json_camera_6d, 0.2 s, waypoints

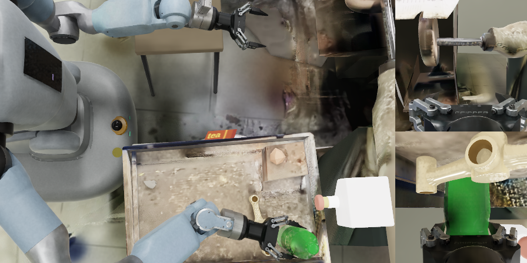R 294 314 1051, 96 27 12, 25 -95 17, 78. L 217 -314 1161, 96 13 24, -9 98 -19, 104. Camera 1656, 0 -18 -98
{"right": {"position": [0.294, 0.314, 1.051], "rotation": [-0.165, 0.132, 0.977, 0.245, -0.954, 0.170], "gripper": 0.078}, "left": {"position": [0.217, -0.314, 1.161], "rotation": [0.259, -0.165, -0.952, -0.088, 0.977, -0.193], "gripper": 0.104}}

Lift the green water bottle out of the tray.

{"right": {"position": [0.294, 0.312, 1.043], "rotation": [-0.166, 0.132, 0.977, 0.246, -0.954, 0.170], "gripper": 0.038}, "left": {"position": [0.217, -0.314, 1.161], "rotation": [0.259, -0.165, -0.952, -0.088, 0.977, -0.193], "gripper": 0.104}}
